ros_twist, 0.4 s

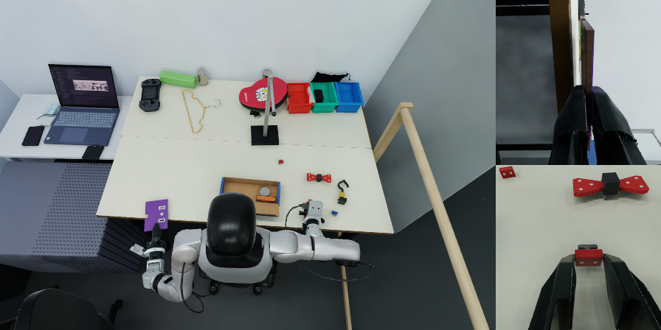R 230 -283 32, 90 -10 -43, -11 -99 1, 21. L 129 326 11, 99 17 -2, 2 0 100, 4. Camera -186 -34 1072, 49 1 -87, 3 -100 1

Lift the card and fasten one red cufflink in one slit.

right_twist: {linear: {x: 0.056, y: 0.061, z: 0.135}, angular: {x: 0.11, y: 0.03, z: 0.29}}
right_gripper: {position: 0.010}
left_twist: {linear: {x: 0.131, y: -0.019, z: 0.176}, angular: {x: 0.61, y: -0.36, z: -0.13}}
left_gripper: {position: 0.000}
